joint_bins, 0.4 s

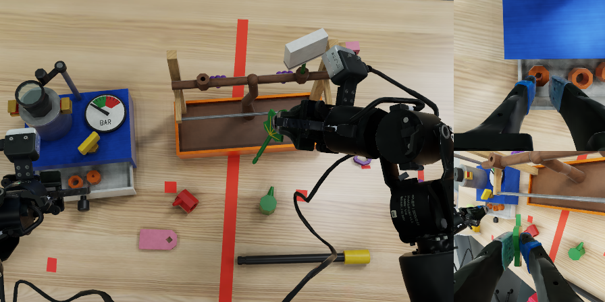R joints 23 27 -16 88 72 -5 -71, 342 -69 209, 32 68 -66, 21 -73 -65, 4. L joints -6 -48 35 76 -61 19 31, 284 287 36, 45 8 -89, 16 -99 -1, 13. Camera 54 -15 910, 33 2 -94, 6 -100 0

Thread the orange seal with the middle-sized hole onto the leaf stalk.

128 128 128 128 128 128 128 0 128 128 128 128 128 126 127 0
